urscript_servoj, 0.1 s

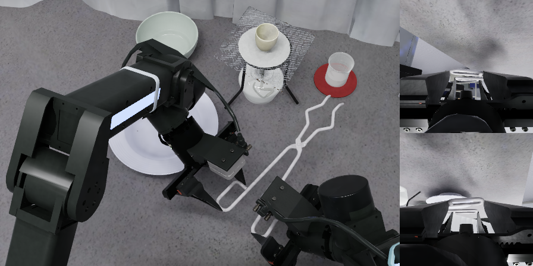R joints 23 95 17 32 -21 -22, 261 -79 126, 43 58 -69, -79 61 1, 60. L joints -21 139 105 -72 44 113, 312 -16 128, -50 -55 -67, 76 -65 -4, 59. Camera 3 -3 877, 49 4 -87, 0 -100 -4
servoj([0.3971, 1.6620, 0.3046, 0.5544, -0.3739, -0.3791]) # right
rq_move(85) # right
servoj([-0.3718, 2.4305, 1.8326, -1.2527, 0.7629, 1.9729]) # left
rq_move(86) # left

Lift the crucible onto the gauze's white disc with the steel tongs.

servoj([0.4322, 1.8677, 0.2516, 0.8676, -0.3051, -0.3112]) # right
rq_move(201) # right
servoj([-0.3836, 2.4761, 1.7936, -1.1507, 0.7689, 1.9827]) # left
rq_move(203) # left
